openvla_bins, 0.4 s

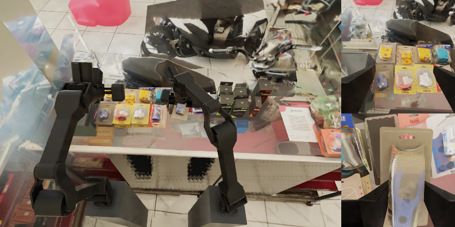R 54 -46 945, 9 30 95, 97 18 -14, 38. L -257 -93 748, 2 -25 97, 100 2 -2, 86. Camera 852, 1 -54 -84

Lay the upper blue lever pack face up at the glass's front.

130 141 120 124 127 129 103 128 128 128 128 128 128 255
